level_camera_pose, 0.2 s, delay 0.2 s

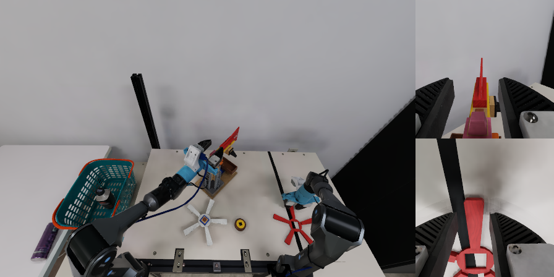R 448 829 350, -1 100 0, 100 1 -9, 37. L 46 528 473, 63 -6 77, 77 1 -63, 47. Camera 853, 2 71 70, 100 -3 0
R612707337499600500600501491037 L512632368563494577577501437047

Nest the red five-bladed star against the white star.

R612709337499600500600501492038
